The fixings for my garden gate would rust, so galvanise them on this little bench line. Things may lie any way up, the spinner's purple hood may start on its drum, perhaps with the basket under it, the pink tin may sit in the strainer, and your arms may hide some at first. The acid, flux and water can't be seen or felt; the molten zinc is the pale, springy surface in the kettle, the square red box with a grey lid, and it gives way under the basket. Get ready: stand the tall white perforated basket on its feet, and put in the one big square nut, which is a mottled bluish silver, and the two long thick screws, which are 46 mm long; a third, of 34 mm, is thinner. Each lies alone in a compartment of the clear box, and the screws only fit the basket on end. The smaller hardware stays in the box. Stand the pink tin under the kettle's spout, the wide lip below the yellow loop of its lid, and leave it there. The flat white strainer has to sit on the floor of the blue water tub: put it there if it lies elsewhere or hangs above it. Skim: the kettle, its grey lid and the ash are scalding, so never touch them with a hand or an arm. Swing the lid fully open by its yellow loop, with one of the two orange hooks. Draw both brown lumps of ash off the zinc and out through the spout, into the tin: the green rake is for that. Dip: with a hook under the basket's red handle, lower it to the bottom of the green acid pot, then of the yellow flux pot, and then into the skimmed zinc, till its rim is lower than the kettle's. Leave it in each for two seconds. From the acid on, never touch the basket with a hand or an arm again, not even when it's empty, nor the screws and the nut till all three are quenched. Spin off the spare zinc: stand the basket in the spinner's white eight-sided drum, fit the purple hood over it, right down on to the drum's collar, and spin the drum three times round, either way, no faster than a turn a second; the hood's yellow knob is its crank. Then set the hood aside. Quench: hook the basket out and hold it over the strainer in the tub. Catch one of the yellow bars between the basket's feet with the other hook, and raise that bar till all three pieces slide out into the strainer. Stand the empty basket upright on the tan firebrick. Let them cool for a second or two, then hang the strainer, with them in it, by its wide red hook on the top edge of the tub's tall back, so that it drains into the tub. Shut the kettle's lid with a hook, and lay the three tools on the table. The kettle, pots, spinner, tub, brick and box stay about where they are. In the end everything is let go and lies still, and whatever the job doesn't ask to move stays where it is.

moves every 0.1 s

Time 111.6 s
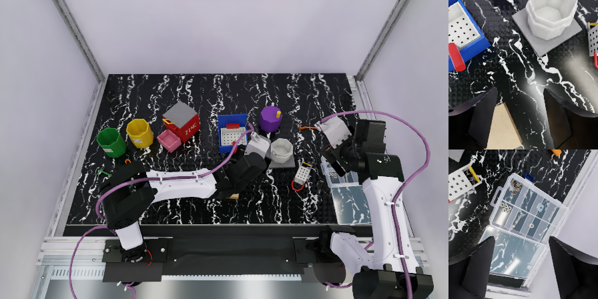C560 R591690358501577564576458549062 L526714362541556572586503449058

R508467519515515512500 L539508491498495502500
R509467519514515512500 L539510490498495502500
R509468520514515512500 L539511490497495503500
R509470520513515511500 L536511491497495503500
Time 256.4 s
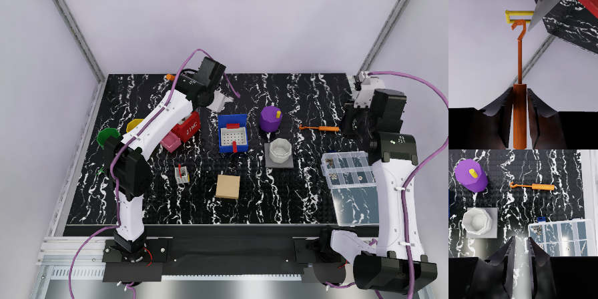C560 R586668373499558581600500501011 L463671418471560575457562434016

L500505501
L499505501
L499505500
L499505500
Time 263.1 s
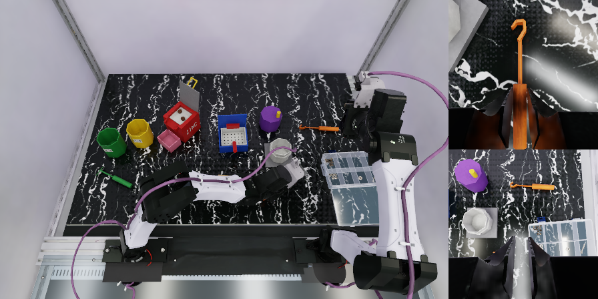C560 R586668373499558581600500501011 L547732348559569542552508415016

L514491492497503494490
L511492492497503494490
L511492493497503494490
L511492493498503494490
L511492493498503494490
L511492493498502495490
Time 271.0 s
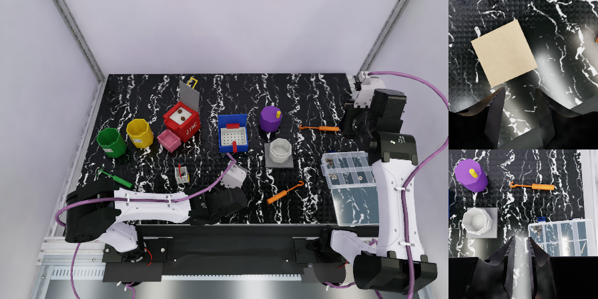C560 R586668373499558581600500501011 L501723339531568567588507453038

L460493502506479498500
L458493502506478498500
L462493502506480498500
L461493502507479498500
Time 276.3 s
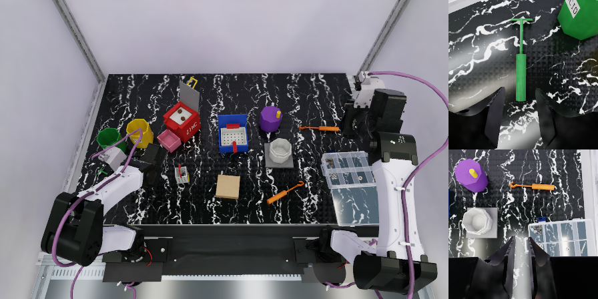C560 R586668373499558581600500501011 L409723355423553535542501591038

hold
hold
L496513507502502498500
L493523515504503498500
L492526516504504498500
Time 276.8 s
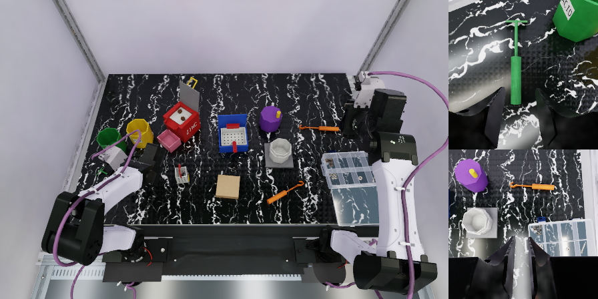C560 R586668373499558581600500501011 L408725357423552537542499591038

L490531510501503498500
L492527509501503497500
L493523506501502497500
L494522500499502497500
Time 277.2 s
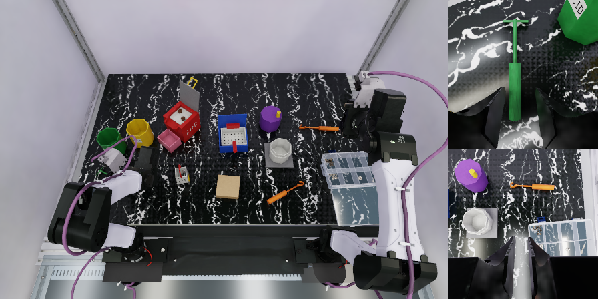C560 R586668373499558581600500501011 L405731359423552537542499591038

L496519496498501497500
L497519494497501497500
L497518492496501497500
L497518490496501497500
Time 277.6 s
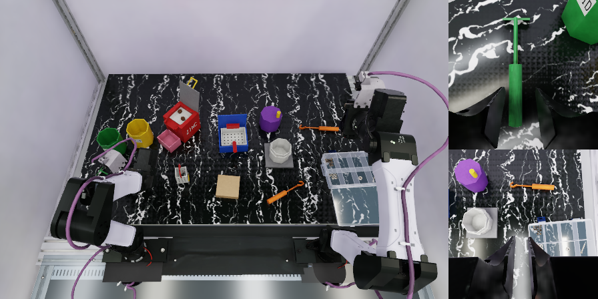C560 R586668373499558581600500501011 L404734359423552536542500591038

L497516490496500497500
L499511494498500497500
L500506498500500498500
L501505499
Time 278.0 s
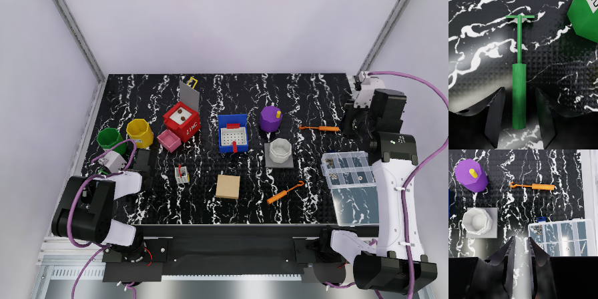C560 R586668373499558581600500501011 L403735358422553535542502591038

L500504499
L500504499
L500505499
L500505499
L500505498
L500505497
L500505496
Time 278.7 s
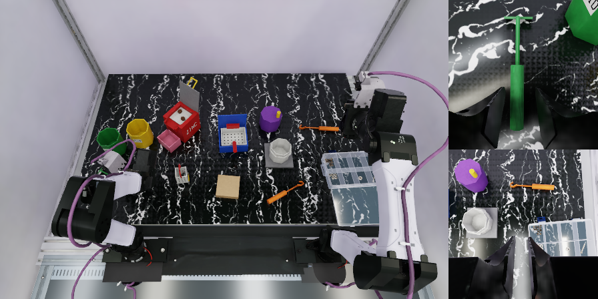C560 R586668373499558581600500501011 L403735359423553535542500591038

L501504496
L501504496
L501504496
L501504496498500498462
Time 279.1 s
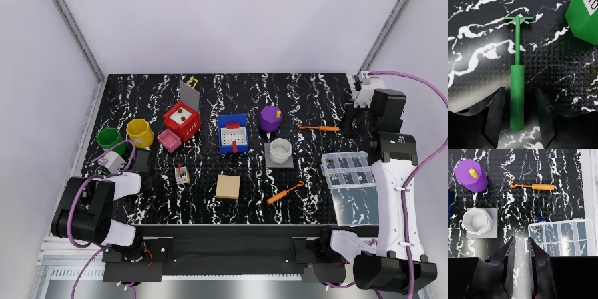C560 R586668373499558581600500501011 L403735359423553536542500591032

L501504496498500498462
L502504497498500498474
L502504497499501498485
L502504497498501498485
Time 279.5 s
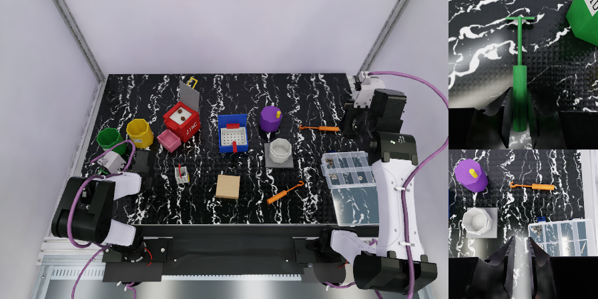C560 R586668373499558581600500501011 L403735358423553535542500591016

L502504497498501498485
L502504497
L502504497
L502504497
L502504497
L502503497
L502504497
L502503497
L502503497
L500489491493501500490
L499474484488502501490
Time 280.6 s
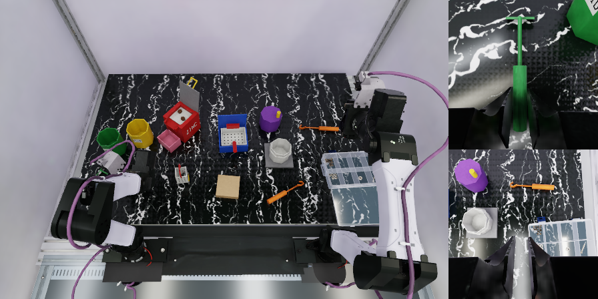C560 R586668373499558581600500501011 L403735358423553536542500591016

L505458480486509500490
L509445481487515501490
L512442487491521501490
L514445490492524502490
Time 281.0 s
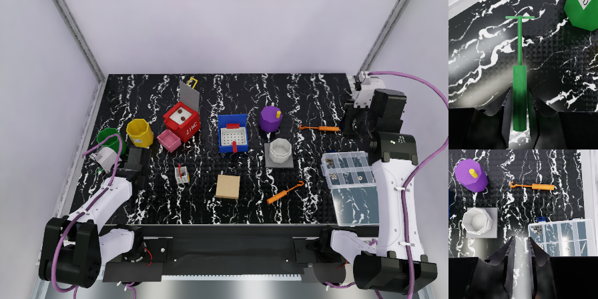C560 R586668373499558581600500501011 L405724352430560538551506586016

L516452496493526502490
L517454503494527502490
L518456509496528502490
L519455514498528502490
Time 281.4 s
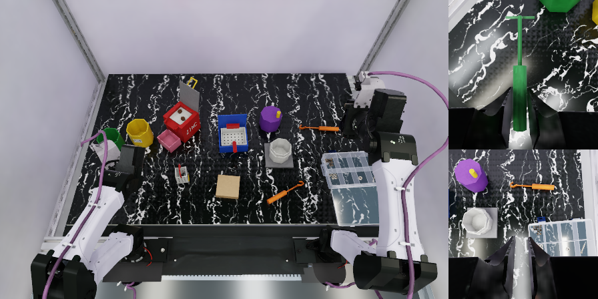C560 R586668373499558581600500501011 L411712351444566551573509568016

L520457516499528502490
L520458518499528501490
L520460520498527501490
L519462522498527501490
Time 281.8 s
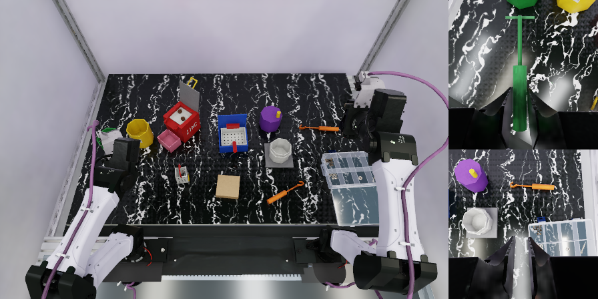C560 R586668373499558581600500501011 L417705353459570559587510549016

L519463524498526501490
L519465525499526501490
L520466527500527501490
L521465530501527501490
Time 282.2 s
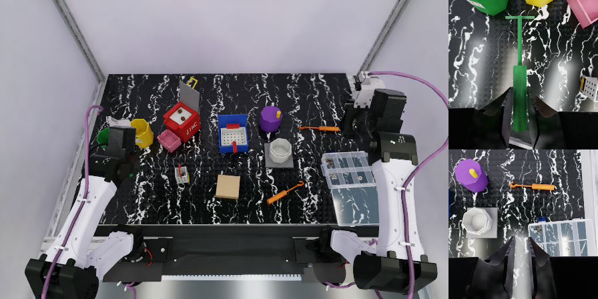C560 R586668373499558581600500501011 L424699358478576561597510522016

L521466533501527501490
L521467535501527501490
L521469536502527501490
L521470537502527500490
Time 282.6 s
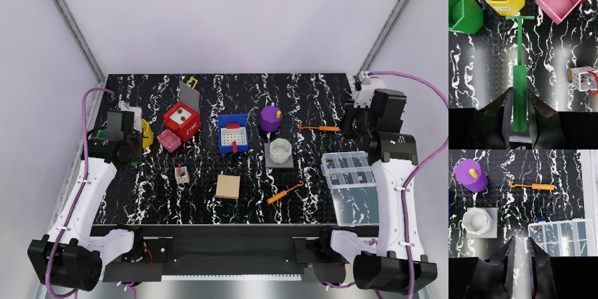C560 R586668373499558581600500501011 L430695365494580560600509497016

L522472540502527500490
L522473542502527500490
L522476543502527500490
L522478543502527500490
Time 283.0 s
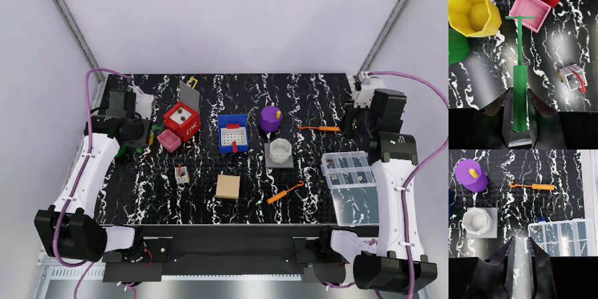C560 R586668373499558581600500501011 L436692374511584554596505473016

L522481545501527500490
L523483547501527499490
L522487550502525500490
L521490551502523500490
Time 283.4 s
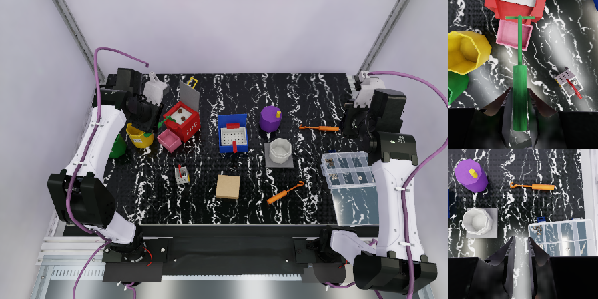C560 R586668373499558581600500501011 L442691387524586544587500451016

L516490542504518500490
L515492539504514500490
L513492534505511500490
L513491535505509500490
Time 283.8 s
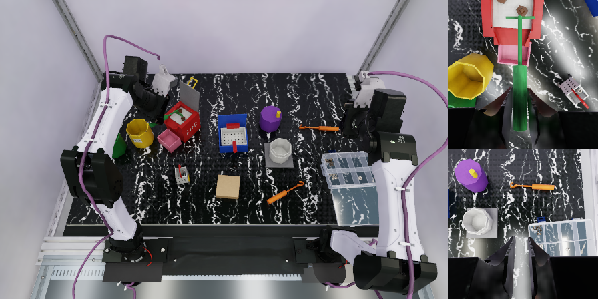C560 R586668373499558581600500501011 L445693395529588538581498442016

L511492533506507500490
L511494527507505500490
L510494522507504500490
L510492521508504500490
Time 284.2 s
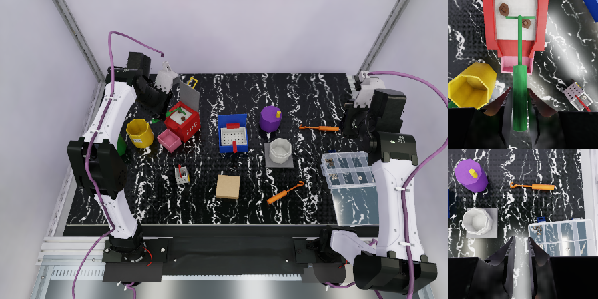C560 R586668373499558581600500501011 L447695400531588536580497439016

L511492523509504499490
L512492524510504499490
L509491521509503500490
L506490518509502500490
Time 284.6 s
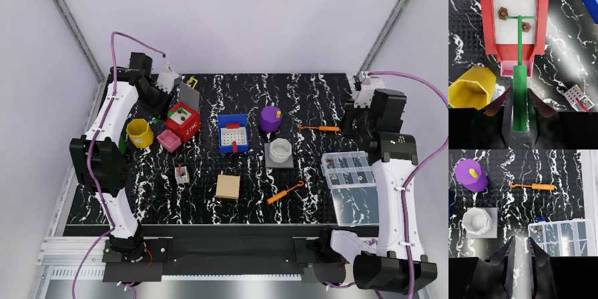C560 R586668373499558581600500501011 L447697401532588535579496439016

L504491516508502500490
L504491516508502500490
L504491516508502500490
L505491516507502500490
L505491516507502500490
L504491515507502500490
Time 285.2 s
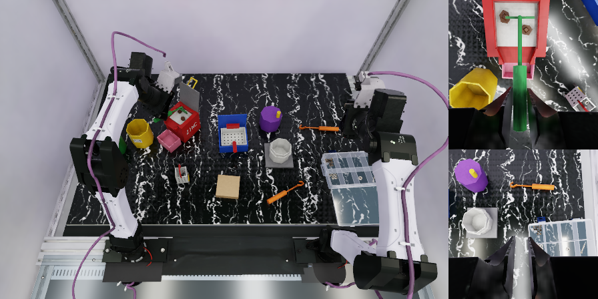C560 R586668373499558581600500501011 L448697403532587537579497438016

L503491512506501500490
L503492508505501500490
L502494504
L501497501
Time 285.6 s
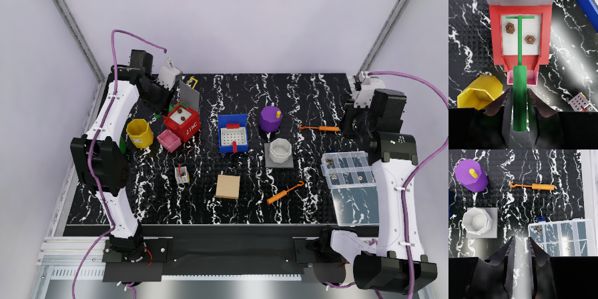C560 R586668373499558581600500501011 L448695406532585541578500437016

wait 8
L498501501502501500490
L497502503506503499490
L495506501505504500490
L494511496504504500490
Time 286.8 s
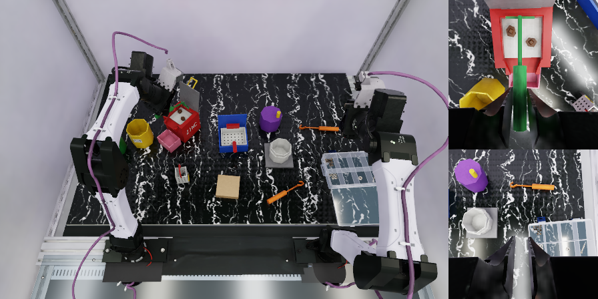C560 R586668373499558581600500501011 L449696406533585542576502435016

L495512496502504499490
L496512497501503499490
L496508500
L498508501500501499490
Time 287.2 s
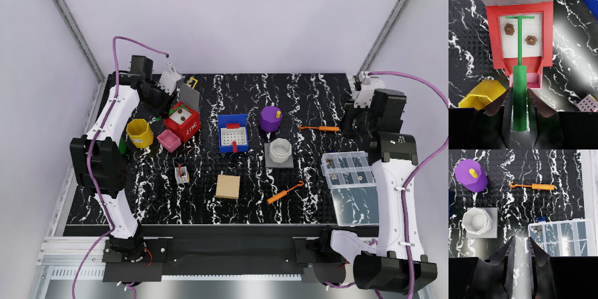C560 R586668373499558581600500501011 L448699406534584542574503433016

L498510501
L498511499
L498512501497500499490
L498513502497500499490
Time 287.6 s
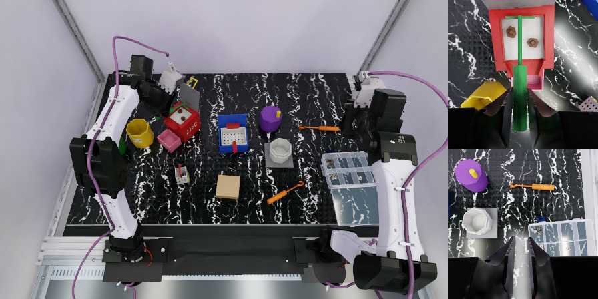C560 R586668373499558581600500501011 L448699407534584543574504433016

L499514499496500499490
L500514497495500500490
L500512497496500499490
L500511497496500499490
L499511497496499499490
L500511497496500499490
L500511497496500499490
L500511497496500499490
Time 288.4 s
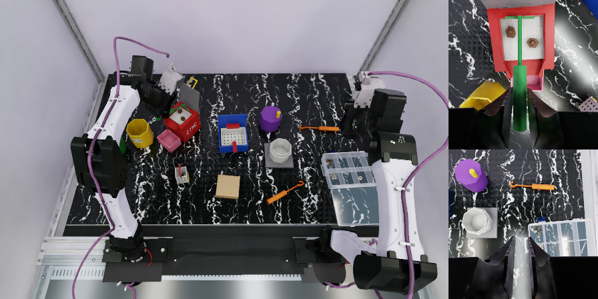C560 R586668373499558581600500501011 L448700407534584542574503433016

L500511497496500500490
L500509496497499500490
L499506497
L499506497
L499506497
L499506497
L499506497
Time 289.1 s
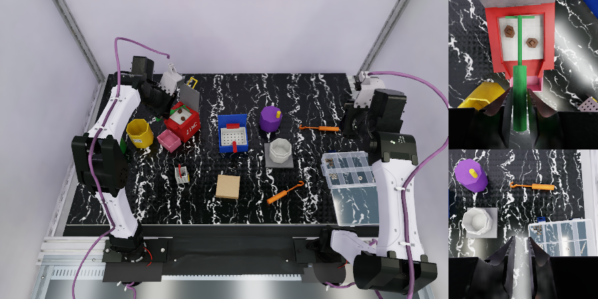C560 R586668373499558581600500501011 L448701406534585541574502433016

L500506497
hold
L500495501
L500493502
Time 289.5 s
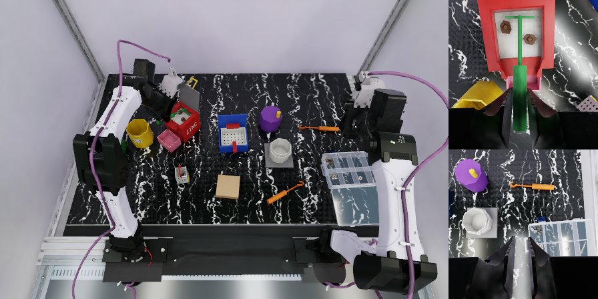C560 R586668373499558581600500501011 L448704405534586538574500433016

L500493502
L500493501
L500493502
L500493502
L500493502
L500494502
L500494502
L500494502
L498494498
L495495496501499500490
L494495493
L492497490
L490501487499498500490
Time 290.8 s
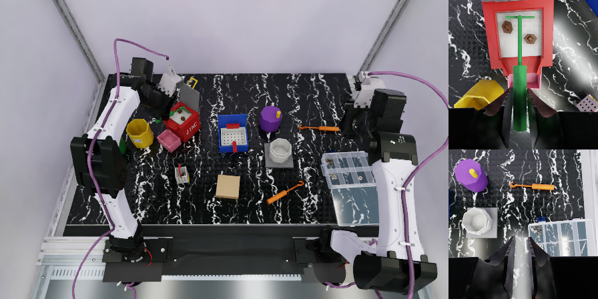C560 R586668373499558581600500501011 L448701405534585540575502433016

L489505485497498500490
L489507485497498500490
L490507485497498500490
L491508484497498500490
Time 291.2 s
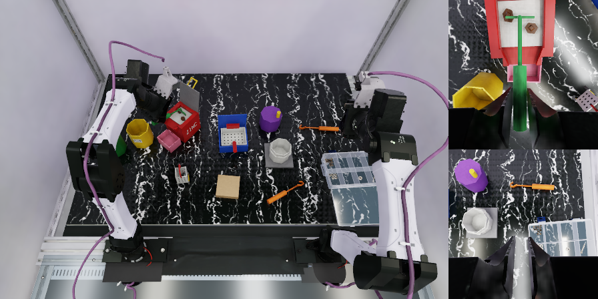C560 R586668373499558581600500501011 L445701402533585541576501435016

L491506484497498500490
L491506485497498500490
L490507485497498500490
L490508484497498500490
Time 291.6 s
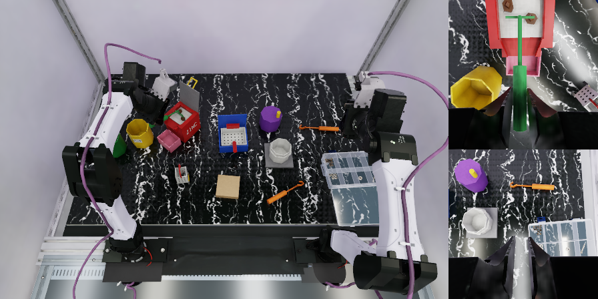C560 R586668373499558581600500501011 L444700399533585541577501436016

L490509484496498500490
L493508487497499500490
L494508488497499500490
L494509487497499500490
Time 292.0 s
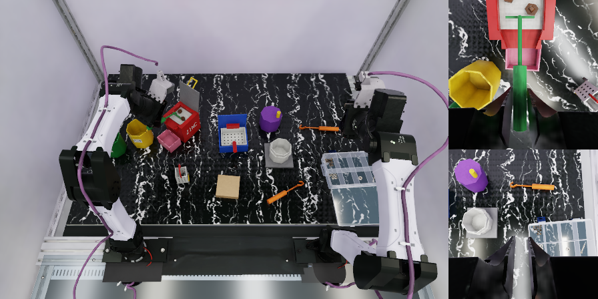C560 R586668373499558581600500501011 L442700397532585541578501437016

L494509487497499500490
L492509487497498500490
L492509488497498500490
L493509489497498500490
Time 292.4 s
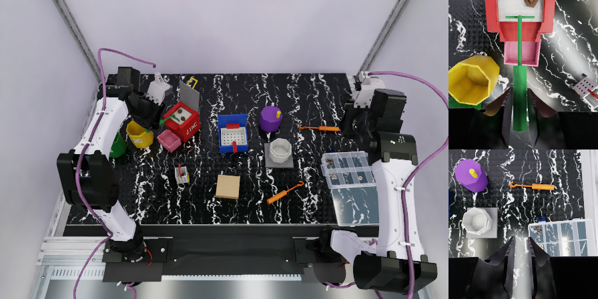C560 R586668373499558581600500501011 L440700395531585541579501438016

L495509491497499500490
L496509492497499500490
L497509493497500500490
L497509493497500500490
L497509493497500500490
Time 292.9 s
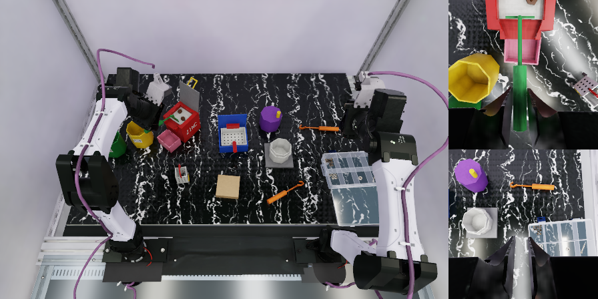C560 R586668373499558581600500501011 L440700394531586541579501439016

L497509493497500500490
L497508495
L499505497
L500502499
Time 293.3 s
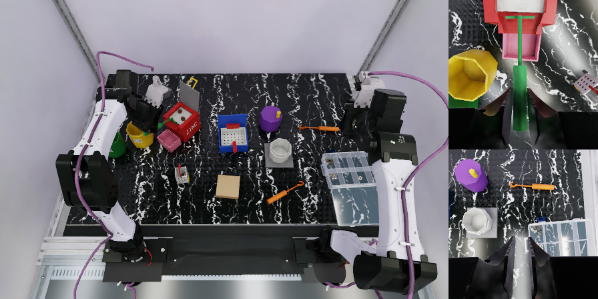C560 R586668373499558581600500501011 L439702392531587540580499440016

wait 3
L498502496499500500490
L496503492499499500490
L494503489
L493500489500498500490
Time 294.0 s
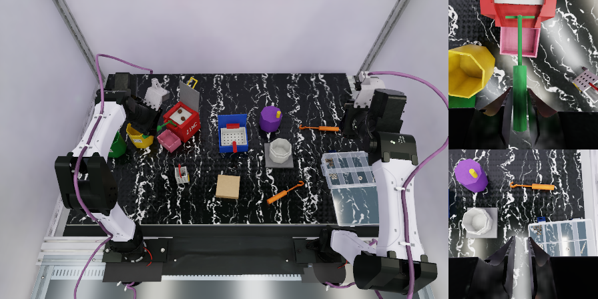C560 R586668373499558581600500501011 L438703390531587539580498440016

L493499490
L493499491500498500490
L494496491501498500490
L494493491502498500490
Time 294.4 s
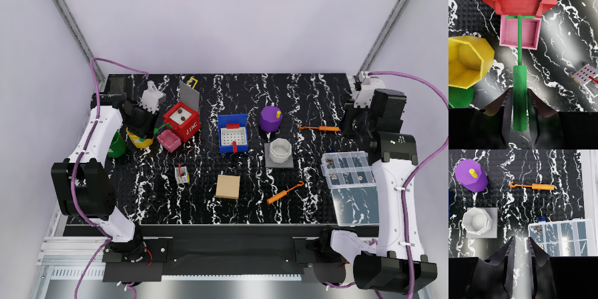C560 R586668373499558581600500501011 L436702387530587540582499442016

L499484495505500500490
L502477500507501500490
L509479511507503500490
L514484518505504500490
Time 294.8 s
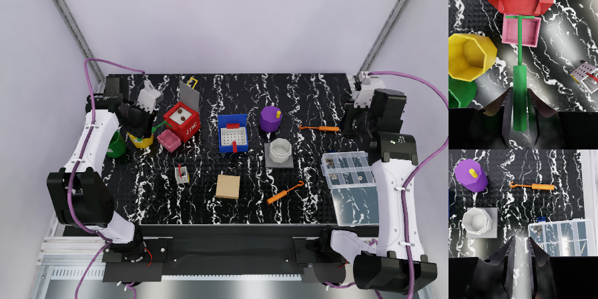C560 R586668373499558581600500501011 L435698386529585544582501443016

L516486523505505500490
L517491526504505500490
L515497523502504500490
L512499522501503500490
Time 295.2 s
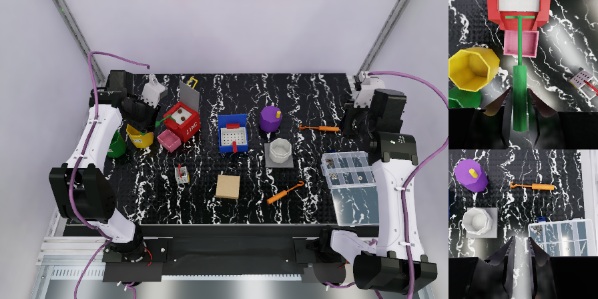C560 R586668373499558581600500501011 L439696390531584545580503440016

L511498521502503500490
L510496520502503500490
L510497518502503500490
L507498515
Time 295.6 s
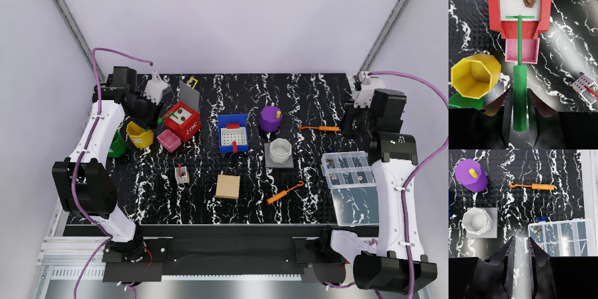C560 R586668373499558581600500501011 L440695393532583545579503439016

L504500510501501500490
L503500508
L503500508
L503500508
L503500508
L503500508
L503500508
L503499508
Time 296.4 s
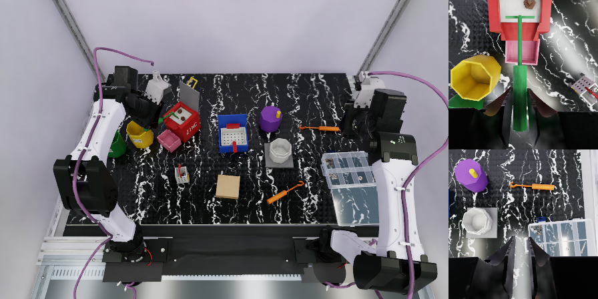C560 R586668373499558581600500501011 L441696394532584544579503438016

L502498506
L502496505
L501497503
L500498501
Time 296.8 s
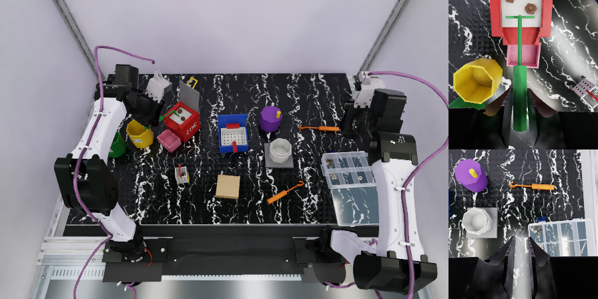C560 R586668373499558581600500501011 L441695395532583545578504438016

hold
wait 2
L507501507500501501490
L514501516500502501490
L519501522500503501490
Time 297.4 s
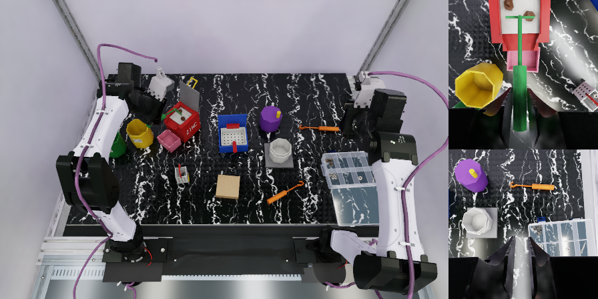C560 R586668373499558581600500501011 L444695398533583545577504436016

L518502523500503501490
L511502516
L506502512
L504503510498499502490
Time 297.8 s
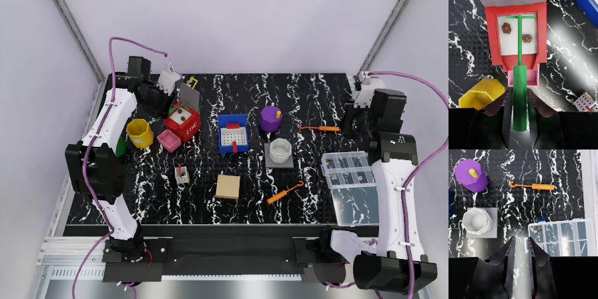C560 R586668373499558581600500501011 L449695404535582545574505433016

L502503507498499502490
L497506504497497502490
L491508498496496502490
L488508497496495502490
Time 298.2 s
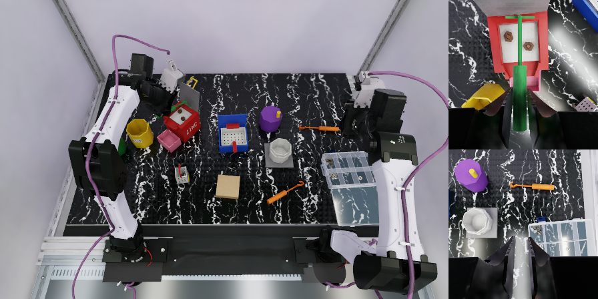C560 R586668373499558581600500501011 L450696406536582545573505432016

L486509496496495502490
L491507496497496502490
L494506497497498502490
L494506497497498502490
L494506497497498502490
L494506496497497501490
L494505496497497501490
L494505496497498501490
L494505497498498502490
L495505497498498501490
L496504498
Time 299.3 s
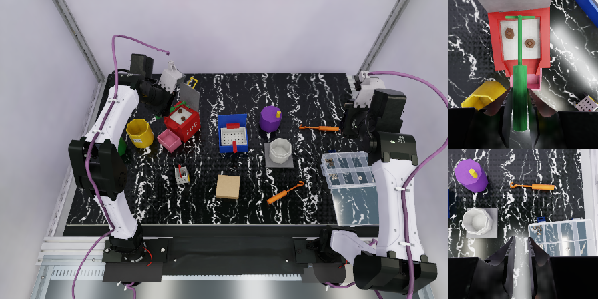C560 R586668373499558581600500501011 L449696406534583544574505433016

L497503498
L499503498
L500503498
L501503498
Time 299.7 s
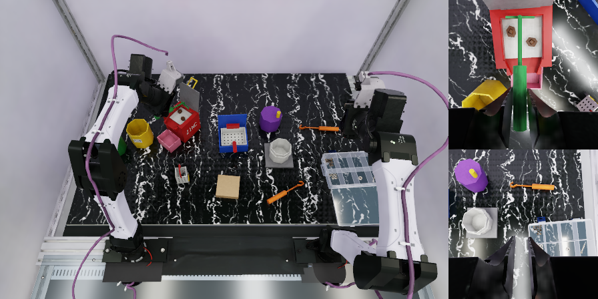C560 R586668373499558581600500501011 L448697406534583544575505434016

L501503498
L501502499
hold
L501498501
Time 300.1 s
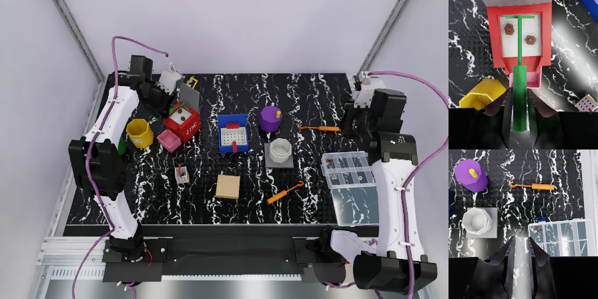C560 R586668373499558581600500501011 L448698405534584543575504434016

L501498501
L501498501
L501498501
L501498501
L501498501
L501498501
L501498501
L501498501
L501498501
L501498501
L501503501499500500490
L500507502
L500508502498500500490
L500511502497500501490
L500513502497500501490
L500511502
